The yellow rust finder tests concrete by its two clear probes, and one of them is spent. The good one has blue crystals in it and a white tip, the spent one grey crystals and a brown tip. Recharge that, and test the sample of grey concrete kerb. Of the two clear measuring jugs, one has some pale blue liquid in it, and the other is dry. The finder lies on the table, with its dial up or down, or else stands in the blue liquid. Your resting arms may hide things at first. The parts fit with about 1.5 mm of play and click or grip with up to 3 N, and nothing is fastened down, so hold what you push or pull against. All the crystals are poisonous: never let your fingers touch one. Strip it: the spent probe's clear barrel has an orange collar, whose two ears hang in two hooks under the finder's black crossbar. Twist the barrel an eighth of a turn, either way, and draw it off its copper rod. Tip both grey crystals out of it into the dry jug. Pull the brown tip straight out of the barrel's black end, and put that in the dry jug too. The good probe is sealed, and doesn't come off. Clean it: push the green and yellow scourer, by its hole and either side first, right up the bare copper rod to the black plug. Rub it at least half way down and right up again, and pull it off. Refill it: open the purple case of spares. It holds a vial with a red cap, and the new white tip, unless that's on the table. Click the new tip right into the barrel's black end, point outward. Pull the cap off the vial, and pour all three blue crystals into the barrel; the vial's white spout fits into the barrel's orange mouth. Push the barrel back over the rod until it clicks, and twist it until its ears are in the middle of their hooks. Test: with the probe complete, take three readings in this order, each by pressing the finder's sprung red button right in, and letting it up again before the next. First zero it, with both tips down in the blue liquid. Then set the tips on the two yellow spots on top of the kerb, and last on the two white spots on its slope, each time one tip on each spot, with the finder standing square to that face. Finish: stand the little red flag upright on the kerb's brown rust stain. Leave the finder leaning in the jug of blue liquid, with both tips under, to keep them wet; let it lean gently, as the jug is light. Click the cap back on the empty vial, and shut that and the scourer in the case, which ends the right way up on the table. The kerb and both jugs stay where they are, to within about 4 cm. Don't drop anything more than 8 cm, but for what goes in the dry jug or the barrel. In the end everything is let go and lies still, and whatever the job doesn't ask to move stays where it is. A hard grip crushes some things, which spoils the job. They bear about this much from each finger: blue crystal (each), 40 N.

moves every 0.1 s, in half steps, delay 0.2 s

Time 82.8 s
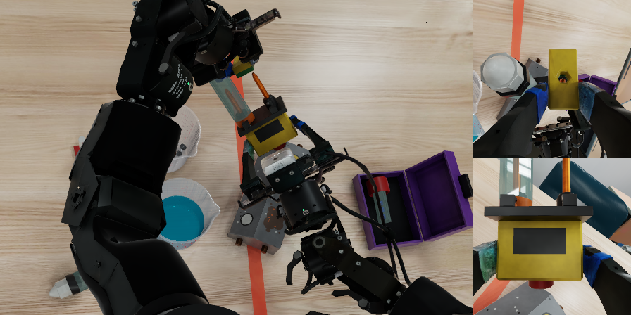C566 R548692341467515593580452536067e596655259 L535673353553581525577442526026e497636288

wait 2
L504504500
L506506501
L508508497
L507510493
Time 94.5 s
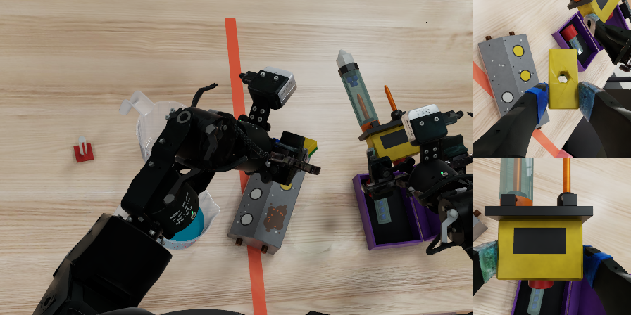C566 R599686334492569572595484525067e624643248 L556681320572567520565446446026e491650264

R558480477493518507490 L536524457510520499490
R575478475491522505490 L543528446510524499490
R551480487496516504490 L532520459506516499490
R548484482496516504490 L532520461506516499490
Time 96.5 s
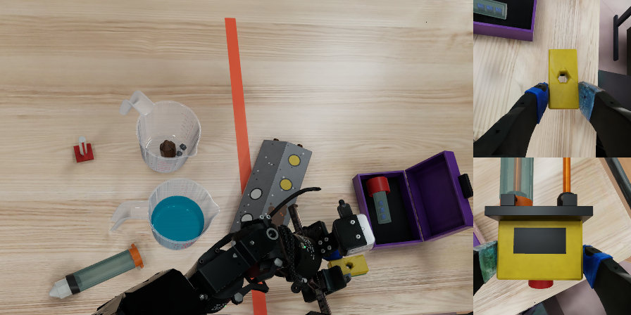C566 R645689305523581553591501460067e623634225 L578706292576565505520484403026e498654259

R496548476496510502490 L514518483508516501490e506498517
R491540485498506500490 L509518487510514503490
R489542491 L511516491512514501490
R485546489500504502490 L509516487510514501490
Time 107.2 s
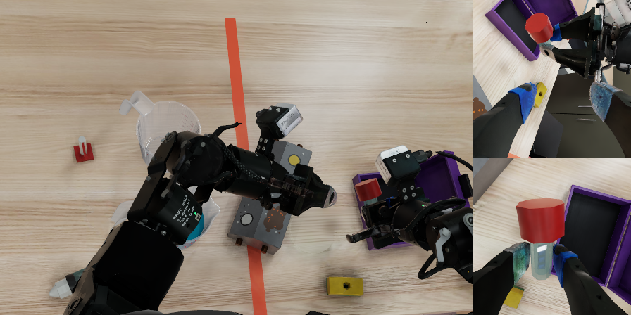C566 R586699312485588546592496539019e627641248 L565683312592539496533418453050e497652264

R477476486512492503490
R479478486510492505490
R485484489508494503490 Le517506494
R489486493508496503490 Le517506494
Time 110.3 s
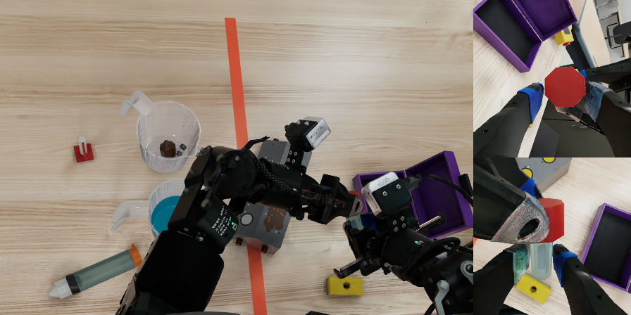C566 R577691306475580555588495547019e629637242 L576687310593537496531416455032e508654264

L500500504500500500469
L500500502500500500469
hold
hold
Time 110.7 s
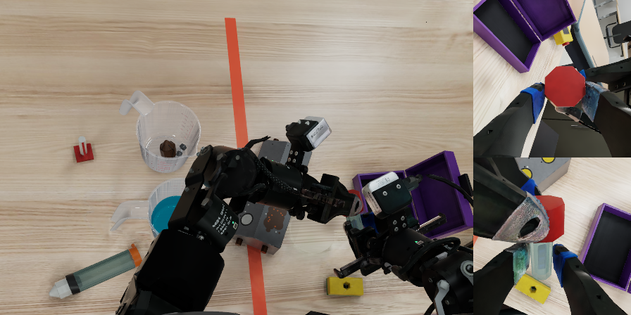C566 R577691306475580555588495547019e629637242 L576687310593537495531416455032e508654264

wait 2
L495496508
L493492511
L491490515
L490488517
L486482525
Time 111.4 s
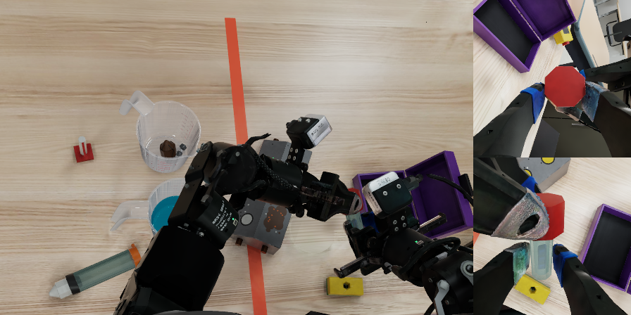C566 R577691306475579555588495547019e629637242 L576686311593538494531417454032e508654266

L481476532
L484486521
L491496509
L496502498
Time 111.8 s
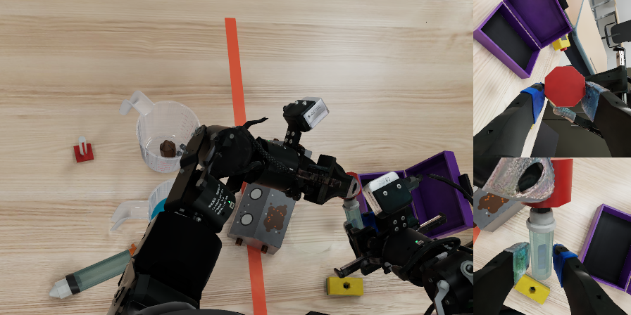C566 R577691306475580555588495547019e629637242 L574682316593536495530417454032e507653268

L496504498
L496504498
L496502498
hold
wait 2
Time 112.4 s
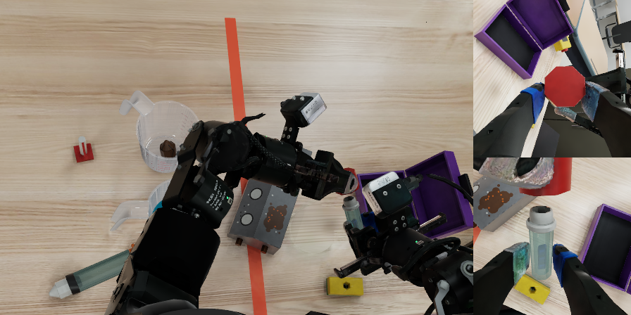C566 R577691306475580555588495547019e629637242 L573683316593537495531417454032e507652269

hold
L478504520503496508490
L456506542504492518490
L442506557508488523490
L466498539507492513490
L460498522507492515490
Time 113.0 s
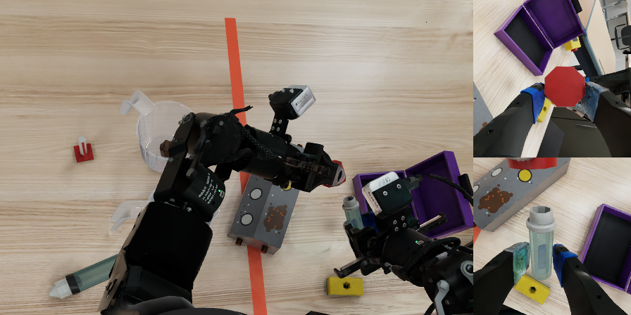C566 R577691306475580555588495547019e629637242 L566684323589546501541421454032e504651270

L442498519508490521490
L428494521510488523490
L429494511510490521490
L428496501512490519490
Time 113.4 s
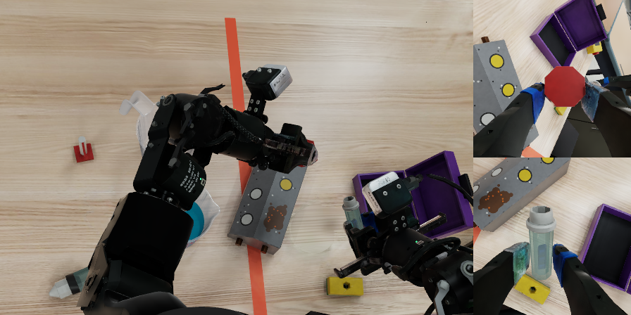C566 R577691306475580555588495547019e629637242 L556683327582556509554429454032e499650270

L424496499512490521490
L450498499507492513490
L452496496509494511490
L441498490511492515490
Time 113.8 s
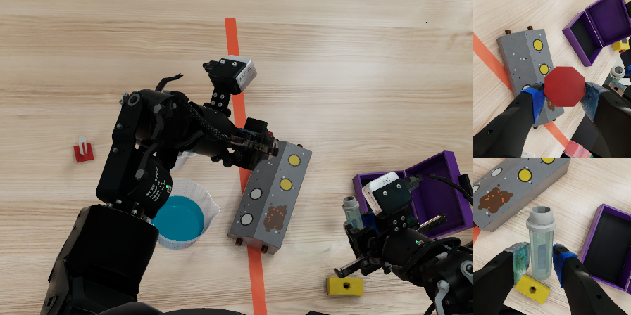C566 R577691306475580555588495547019e629637242 L542682328573565519565440453032e491649265

L424498493512490519490
L448498495509492511490
L451500491511494511490
L439500486513494513490
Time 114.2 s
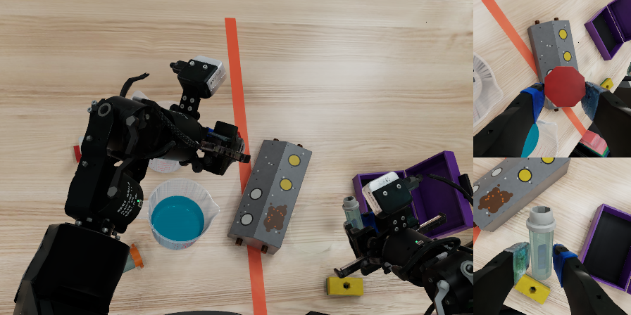C566 R577691306475580555588495547019e629637242 L530682327566570527573450454032e484647260

L425502485515492515490
L449502489509496509490
L451504485509496509490
L441504484515496511490
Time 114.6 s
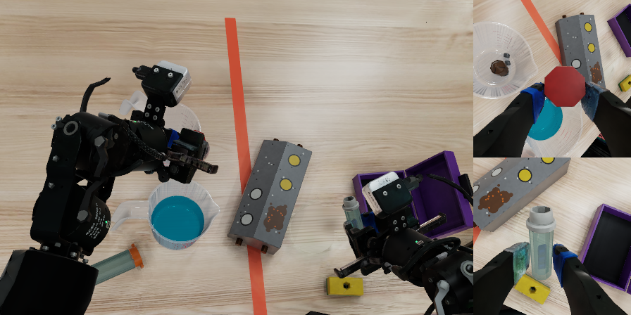C566 R577691306475580555588495547019e629637242 L518682325558573535579460454032e479645252

L428508479515496513490
L451508483509498509490
L451512483509498509490
L444514481515500509490e475470464
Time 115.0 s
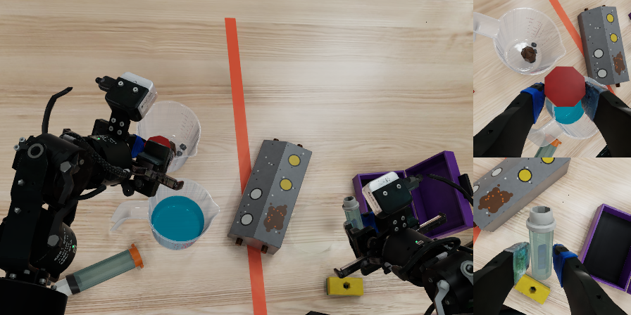C566 R577691306475580555588495547019e629637242 L506683323551574544583470454032e474641245

L428520475515498511490e471462461
L448520477507498509490
L454528478507500509490
L450534477513502509490
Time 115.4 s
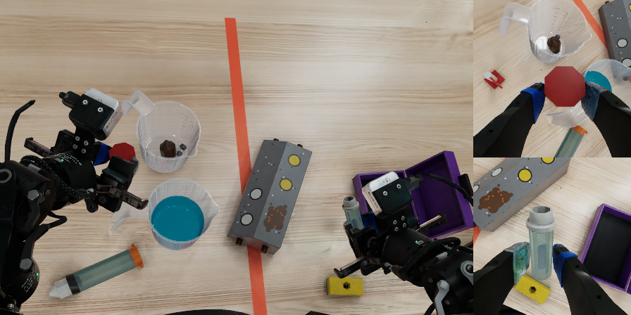C566 R577691306475580555588495547019e629637242 L495685320546572552585480452032e471637239

L436544472513500509490
L458532478508500505490e482472494
L468542481506500505490e484480504
L470560479507506509490
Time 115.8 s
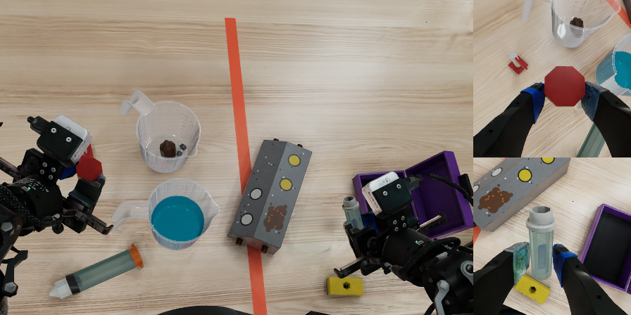C566 R577691306475580555588495547019e629637242 L485690317543568559586490449032e470635236

L466574477505504507490
L483546488
L497546494502500500490e502508522
L506548501506502501490e503510528
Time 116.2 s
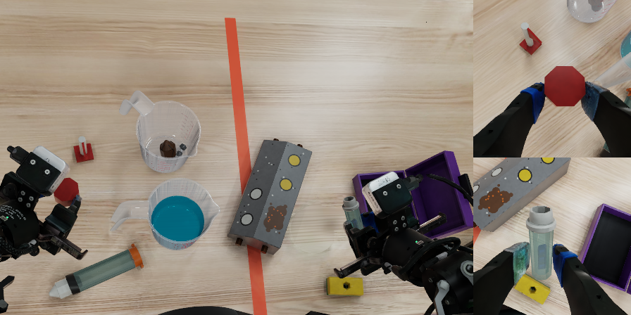C566 R577691306475580555588495547019e629637242 L478701314541567562585497447032e470635239

L503558492
L502544498502502500490
L506534501
L506528499
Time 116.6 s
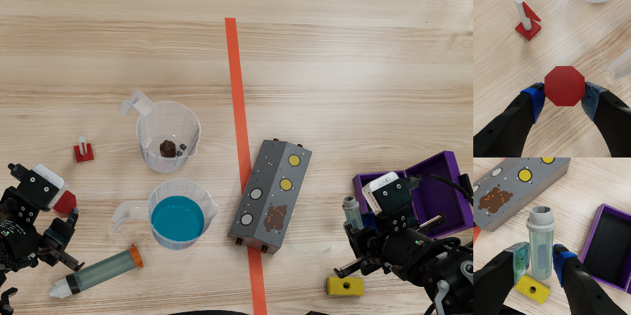C566 R577691306475580555588495547019e629637242 L478709313541566563584500446032e471638242

L506522501
L506518501e500500520
L508518501e498500520
L506520499
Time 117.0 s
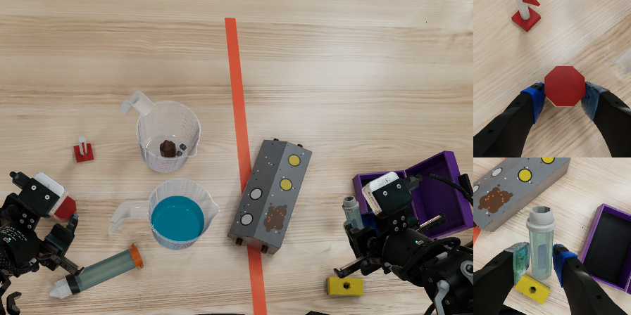C566 R577691306475580555588495547019e629637242 L478714313541566564585499447032e473640245

L502516500
L508514501
L510510501
L506504503
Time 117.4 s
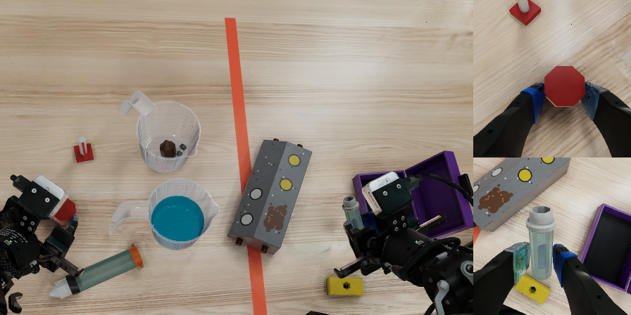C566 R577691306475580555588495547019e629637242 L477717313540566563584499446032e474641248

L508502501
L508502501
L510502499
L510502499
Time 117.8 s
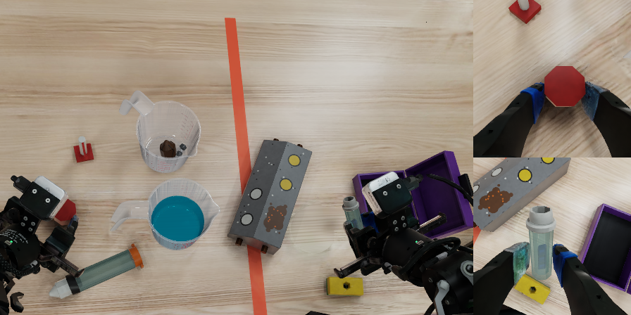C566 R577691306475580555588495547019e629637242 L477717313540566563584500447032e474641249

L508502499
L504502498
hold
hold
hold
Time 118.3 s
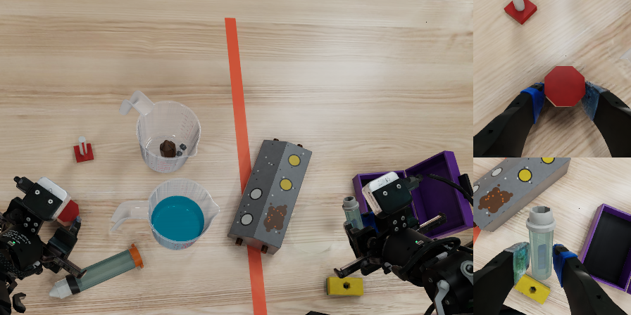C566 R577691306475580555588495547019e629637242 L478717313541566563584499446032e474641249

hold
L500500502500500500518
L500500502502500500518
L500500500502500500515
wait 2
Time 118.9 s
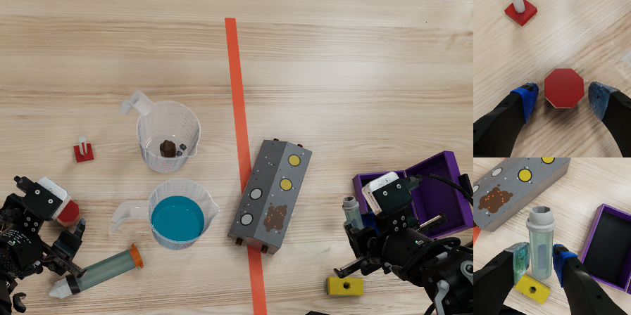C566 R577691306475580555588495547019e629637242 L478717313541566563584499446048e474641249

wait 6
L490462477500508502500
L480426454502516504500
L490424433501528508500
L515444421497536510500
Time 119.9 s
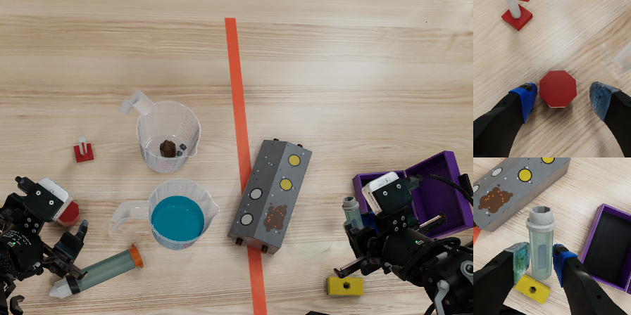C566 R577691306475580555588495547019e629637242 L477710310544565562581501442049e471636245

L539466429493536509500
L537484443489530511500
L532490459491524509500e482458504
L527498468489522509500e487468511
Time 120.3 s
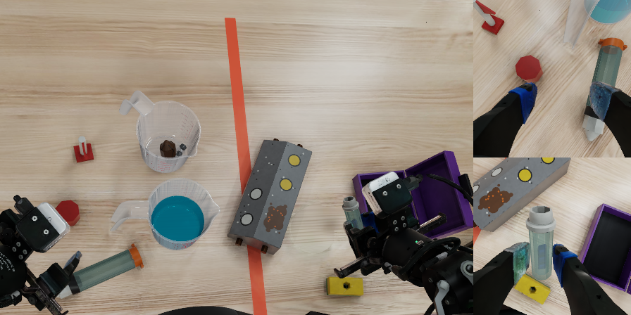C566 R577691306475580555588495547019e629637242 L482703297551570549566504425049e463624239

L525506472487520511500
L521500488493516509500
L517500490493514507500
L509500495495508506500
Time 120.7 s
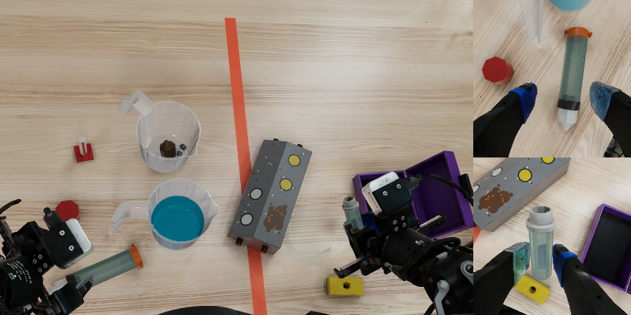C566 R577691306475580555588495547019e629637242 L487704291552577537556502417049e461619239

L506504499495508508500
L504510498491512511500
L508510503491514511500
L512508505493512509500
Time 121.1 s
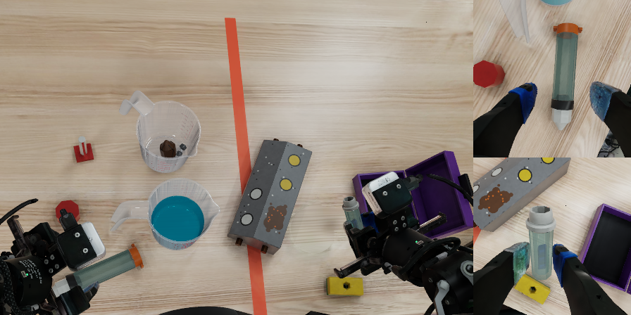C566 R577691306475580555588495547019e629637242 L487705289549582530550502413049e461619240

L510506503495508506500
L508502503
Le497494510
Le497494510
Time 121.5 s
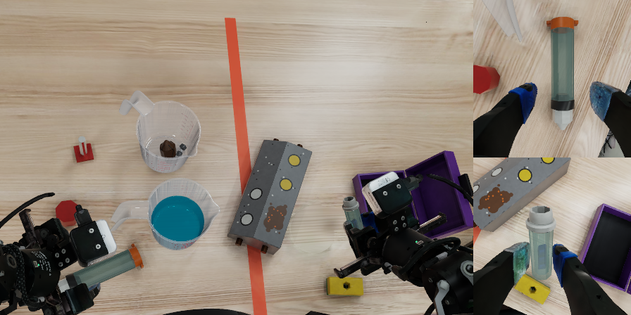C566 R577691306475580555588495547019e629637242 L488707290546585524545501411049e462621241

hold
L495496506
L498496502
hold
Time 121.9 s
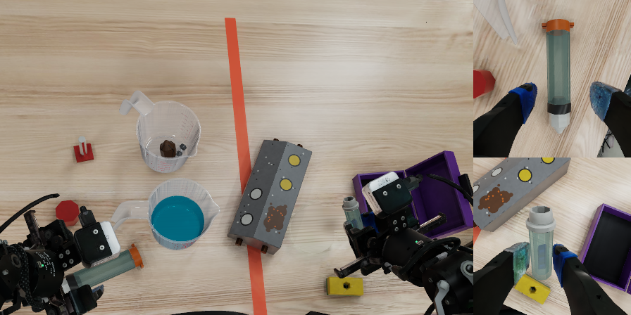C566 R577691306475580555588495547019e629637242 L489707289547585523545500410049e461621242

hold
hold
hold
hold
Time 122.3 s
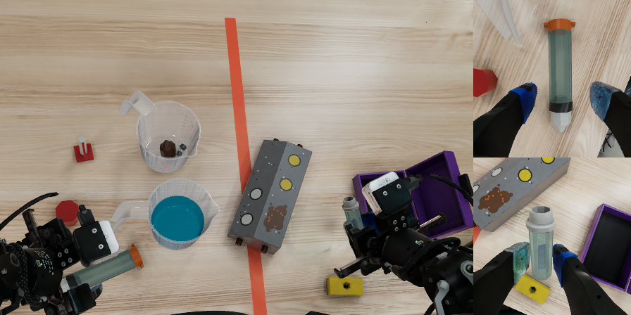C566 R577691306475580555588495547019e629637242 L489707289547585523544500410049e461621242

L506518503498500502500
L509532507496498504500
L511538507496498504500
L510532505
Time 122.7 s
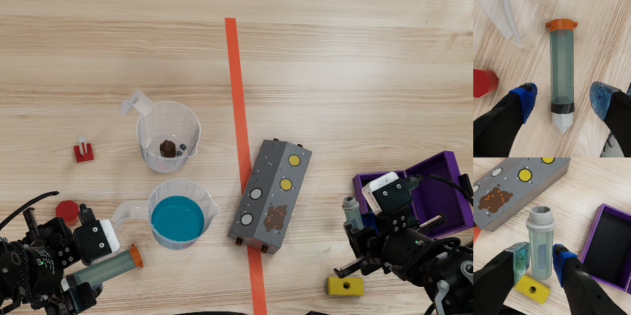C566 R577691306475580555588495547019e629637242 L489709290545586523545500411049e462622243

L506522503498498504500
L506518501
L506516501e503506514
L508518501e502506518
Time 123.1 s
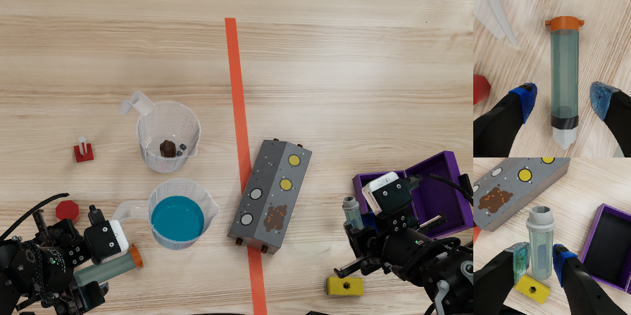C566 R577691306475580555588495547019e629637242 L491714291544587522545499411049e464627244

L504516502
L504516504
L506514505
L504510502
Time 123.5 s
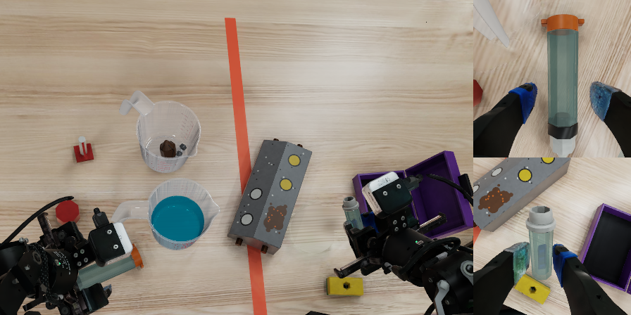C566 R577691306475580555588495547019e629637242 L491717291543588521546499411049e464628246

L502504502
L502502500500500500460
L502502500500500500460
L500502500500500500466
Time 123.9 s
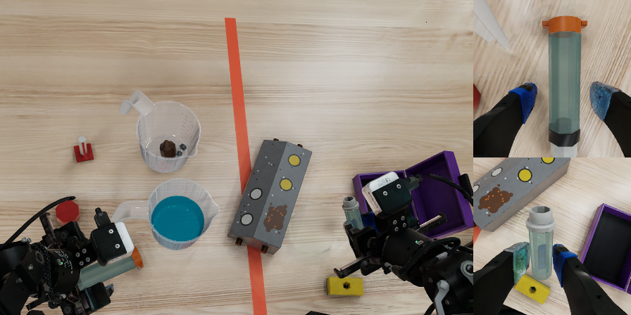C566 R577691306475580555588495547019e629637242 L492717291543588521546499411035e465629246

L502502500500500500475
L502502500500500500475
L500502500500500500475
hold
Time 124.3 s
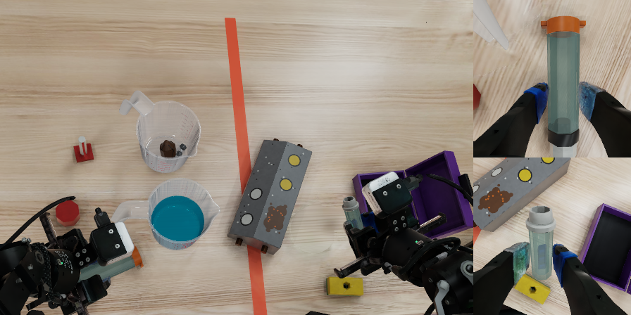C566 R577691306475580555588495547019e629637242 L492717291544588521546499411027e465629246

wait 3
R495500506511492495490 L499472494500498498490
R491500509519486490490 L497444488500496498490
R489502507517486490490 L493436485502496500490
R493498513517488492490 L499434486502492500490
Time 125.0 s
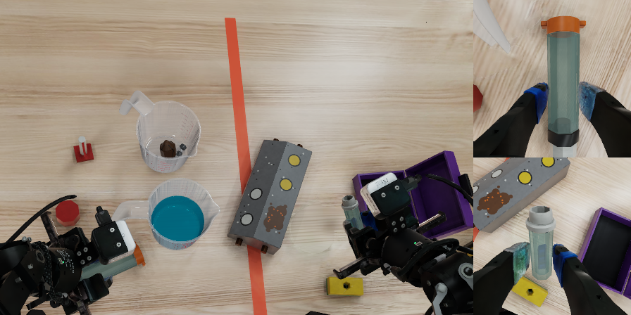C566 R576691307476577560585487552019e629637242 L492711291544587523548499412027e463624245

R492494517517488492490 L511428485500488498490
R492494517517486490490 L513424485500488498490
R493496511513490495490 L509450489500494500490
R495494514513490495490 L522460502500494500490
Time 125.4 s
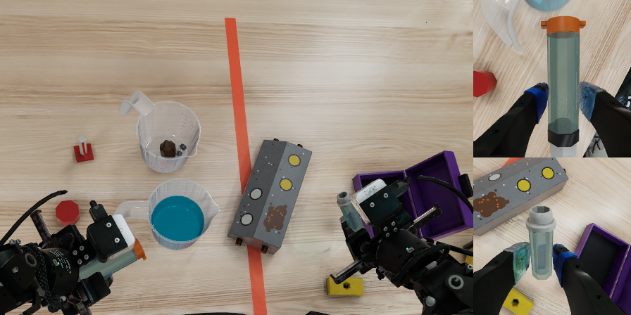C566 R575690310475571566579475556019e629638243 L493698289543586528555500416027e459613243

R494492520517488492490 L537454517498488500490
R494490524519486490490 L550440527500488498490
R497494514511492493490 L532458519502494500490
R497492516513492493490 L531464529502496500490
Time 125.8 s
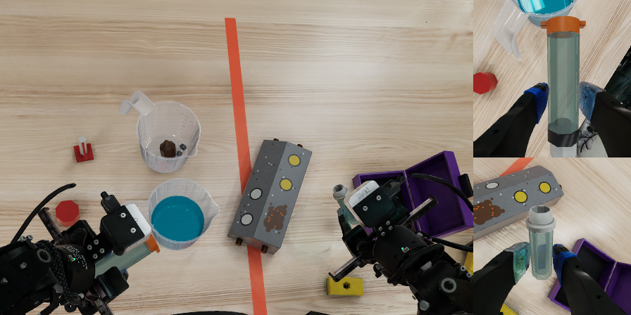C566 R574689313474566571573466559019e629638244 L499692290540587528561497421027e458608243

R496488522517488492490 L536466540498492500490
R498486526519486492490 L553454557504492496490
R498490518513490493490 L538466540504496498490
R498492518511490493490 L536468542502498498490
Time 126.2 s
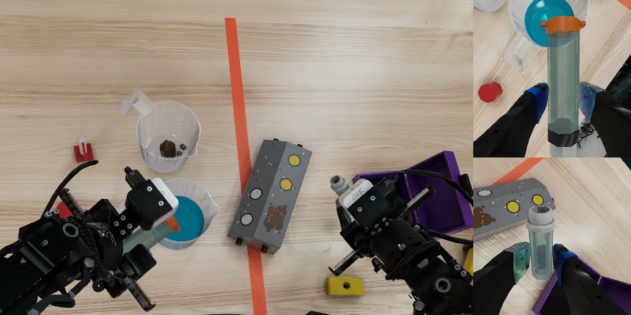C566 R574687317471559575567456560019e629638246 L506685297537588529565497424027e459612244

R496486524515488491490 L538466548500496500490
R499482532519486490490 L548456563504494496490
R498490520513490493490 L534466543504498496490
R500490520513490493490 L532468545504498496490
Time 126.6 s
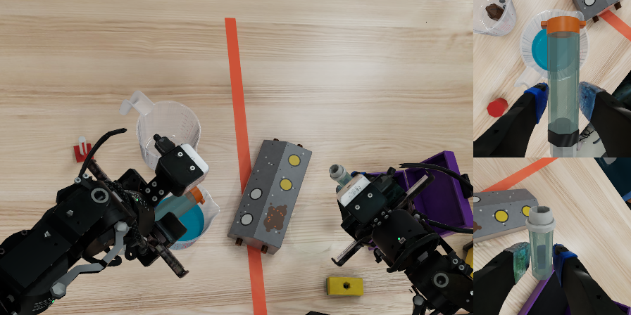C566 R573685321469554578560447560019e629638248 L512681304536589529568497426027e461620248

R498484526517488492490 L531468551500496500490
R499478536519486490490 L542460562
R498488522513490493490 L526470543
R500486522513490493490 L524472540500498498490
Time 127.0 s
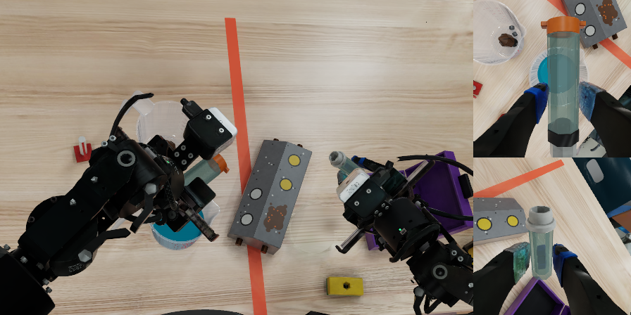C566 R573681326465547581551437558019e629638251 L520675315536588531569497427027e466629257

R497482528515488491490 L528470547496496500490
R498476538521486490490 L540460562500496498490
R498486524513490493490 L524472542
R498488522511492493490 L522472542
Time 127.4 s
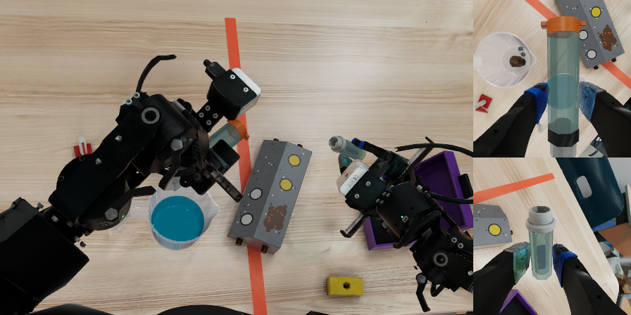C566 R572678331461540583544429555019e630638254 L525670323535589530571496429027e471633266

R495480530517488492490 L526470549500498500490
R494474538519486492490 L534460561502496498490
R498486526513490493490 L520472540e512470545
R496486526513490493490 L518472540e510462545
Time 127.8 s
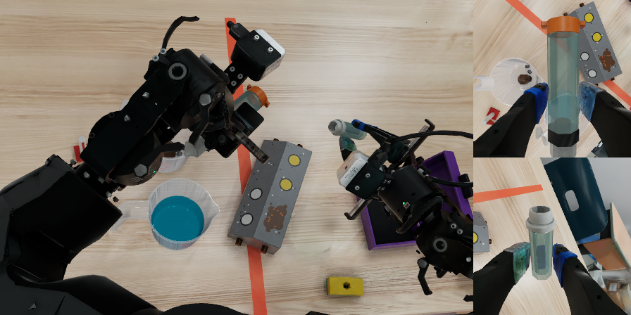C566 R572675337457534583536422551019e629638257 L530665332535589530571495430027e477632276

R491482529515488491490 L517468550498498502490
R490472537519486492490 L526458565
R494482524513490495490 L520470542
R489480531517488492490 L507488515e499472516
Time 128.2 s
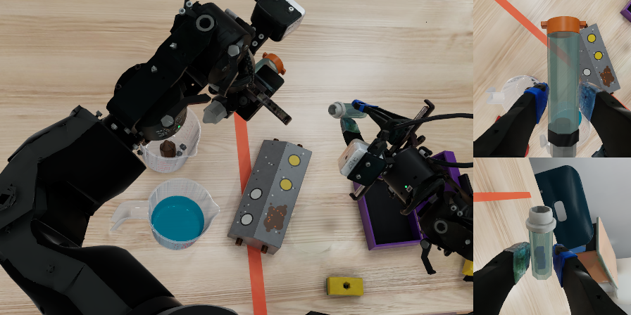C566 R571671342452528583528415545019e629638261 L535659341535589530573495432027e481627284

R480470546523480486490 Le486476505
R473458558527478486490 L490500503
R471460556529478487490e474510542 L492496503
R465468547525480486490e470510539 L496498502
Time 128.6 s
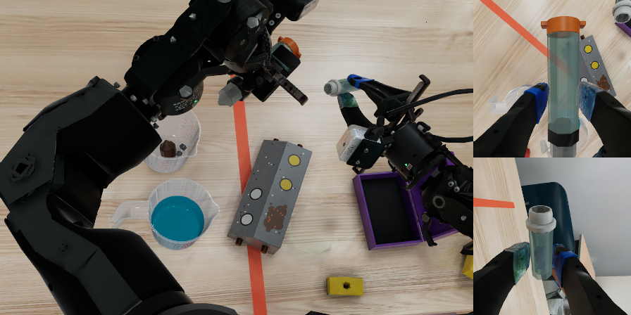C566 R568665351444520581516407534019e626639267 L537658343535589529572495431027e483624288

R470474541521484490490 L496498500
R475472536519488492490 Le490484501
R476482524513490493490 Le492482501
R474488516511490495490
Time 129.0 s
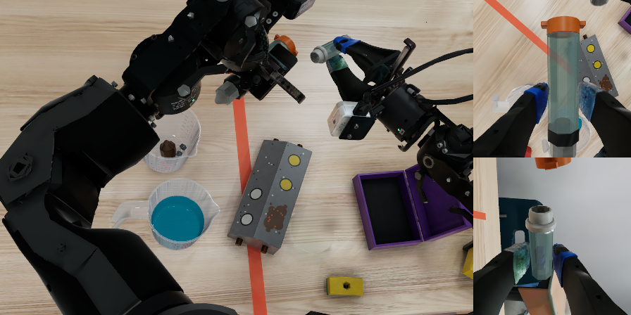C566 R561660359436513576504402521019e622640274 L536658343536589529572494431027e483623288

R479488512511492495490
R483490510508494497490
R485490509506494497490
R485492509506494497490
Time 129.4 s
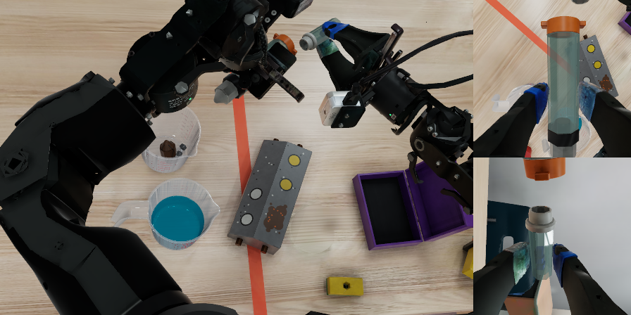C566 R557658361432511573500401515019e619639278 L536658343535589530572495431027e482622288

R485490509506496499490
R485492507506496499490
R489492505506496499490
R494494503
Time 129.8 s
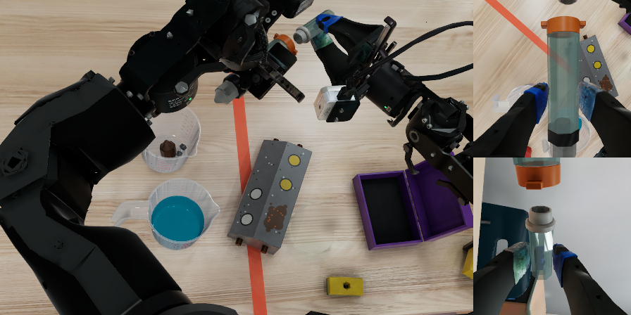C566 R555657363431510571497401511019e618639280 L536658343535589530572495431027e482622288

R496496502
R496498500
hold
R498496500
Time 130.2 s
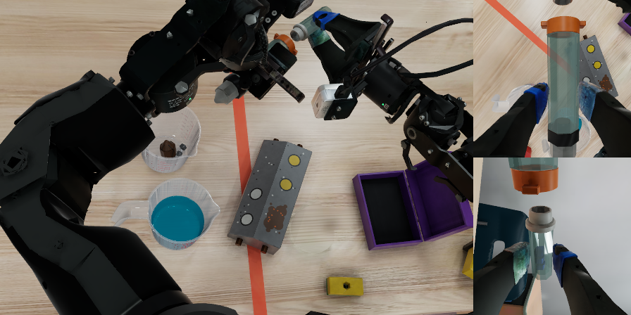C566 R554656363430509571497401510019e617639281 L536658343535589530572495431027e482622288

R496496500
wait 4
L502496504
L503492508498502502490
L509494513
